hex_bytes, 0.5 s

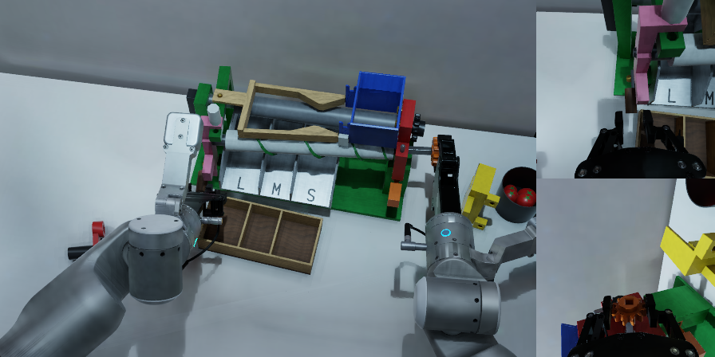R 235 909 544, 11 31 94, 2 95 -32, 38. L -98 967 522, 9 70 71, 100 -5 -8, 23. Camera 1043, 0 87 49, 100 0 0

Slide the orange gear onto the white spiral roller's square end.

7678027F489E7F880EFFF800800800800800800AC9
